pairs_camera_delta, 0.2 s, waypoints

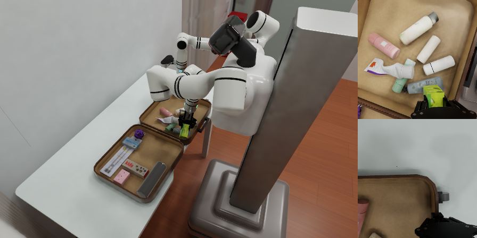R 11 -166 1350, -1 70 72, 47 -63 62, 6. L 34 43 1119, -13 66 74, 98 22 -3, 30. Camera 894, 0 -70 -71

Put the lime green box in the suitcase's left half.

R: position x=+0 y=+0 z=+0 grip=-6 | L: position x=-1 y=-22 z=-24 rotation rx=-0.1 ry=-0.2 rz=+0.2 grip=-11
